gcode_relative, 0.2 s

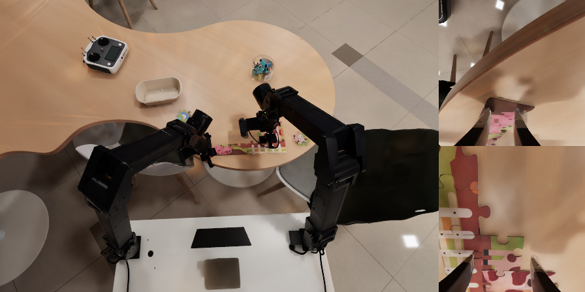R 379 -183 32, 1 0 -100, 100 1 1, 54. L 327 22 15, 11 -33 -94, 95 32 0, 23. Camera 11 -4 805, 39 -1 -92, -4 -100 -1

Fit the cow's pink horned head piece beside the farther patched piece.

T1 G91 G1 X-1.7 Y-43.3 Z8.8 A-0.1 B0.0 C2.3 S53.3
T2 G91 G1 X0.0 Y0.0 Z0.0 A0.0 B0.0 C0.0 S22.3
